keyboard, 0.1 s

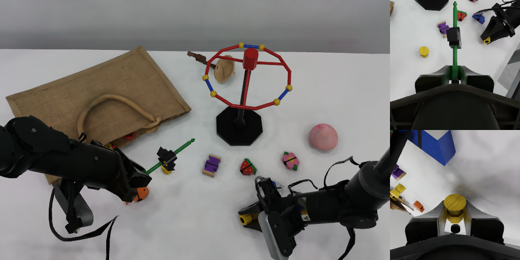R 97 674 213, -72 68 13, 35 52 -78, 22. L -111 534 244, 56 81 17, 59 -25 -77, 17. Camera 698, -2 84 54, 100 2 0

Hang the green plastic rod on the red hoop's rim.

R> w1 x22 L> x17
